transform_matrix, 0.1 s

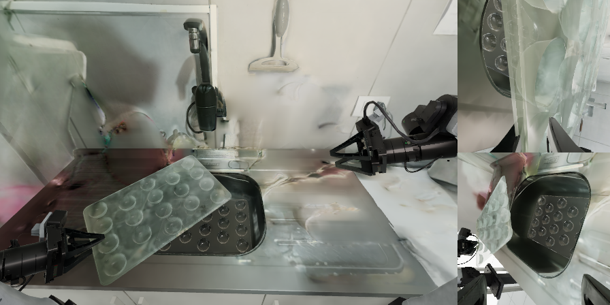R 318 -257 397, 33 82 -47, 30 -57 -77, 68. L 168 334 250, 58 -68 -45, 26 -38 89, 18. Camera -60 17 693, 80 1 -60, 2 -100 1
right matrix: 0.892 0.303 0.335 0.318 -0.113 -0.568 0.815 -0.257 0.437 -0.765 -0.473 0.397; gripper: 0.068
left matrix: 0.774 0.255 0.579 0.168 0.632 -0.376 -0.678 0.334 0.045 0.891 -0.452 0.250; gripper: 0.018

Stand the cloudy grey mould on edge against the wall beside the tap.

right matrix: 0.892 0.304 0.335 0.318 -0.114 -0.566 0.816 -0.256 0.438 -0.766 -0.470 0.397; gripper: 0.067
left matrix: 0.824 0.101 0.557 0.198 0.560 -0.297 -0.774 0.297 0.087 0.950 -0.301 0.279; gripper: 0.000
